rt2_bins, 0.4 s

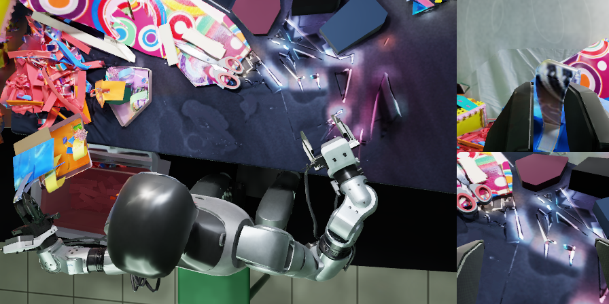R 236 -203 190, 75 57 -34, 60 -80 -1, 65. L -29 433 265, 85 41 32, 43 -90 3, 15. Camera 181 -173 934, -4 21 -98, 16 -96 -21

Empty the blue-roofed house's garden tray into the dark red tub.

0 128 128 128 128 128 128 52 97 152 130 162 118 174 255
